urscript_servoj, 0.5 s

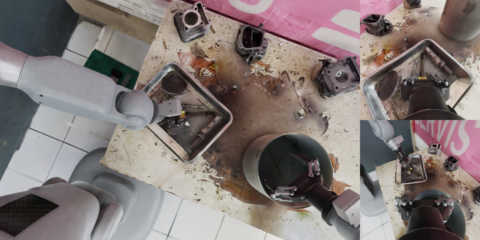R joints -59 -26 4 81 66 3 -69, 399 -495 233, 27 47 -84, 87 -50 1, 100. L joints 140 89 -88 -90 -122 24 -23, 453 -214 40, 25 -43 -87, -87 -50 0, 28. Camera 351 -227 876, 9 4 -100, 39 -92 0
servoj([-1.0213, -0.4499, 0.0778, 1.4192, 1.1519, 0.0559, -1.2123]) # right
rq_move(2) # right
servoj([2.4409, 1.5529, -1.5301, -1.5726, -2.1301, 0.4207, -0.4049]) # left
rq_move(184) # left

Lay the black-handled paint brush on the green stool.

rq_move(0) # right
servoj([2.5482, 1.5785, -1.5689, -1.4781, -2.0540, 0.4538, -0.4086]) # left
